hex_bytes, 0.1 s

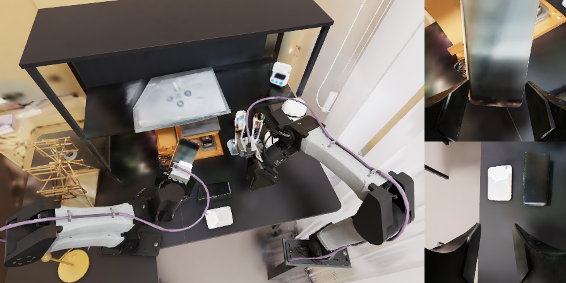R 118 685 322, -73 61 -31, -20 23 95, 41. L -125 766 392, 16 24 96, 93 28 -23, 72. Camera 874, 0 82 57, 100 0 0

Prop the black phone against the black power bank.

82883682280B81380C8A085A8B979A7AC82896E9FD
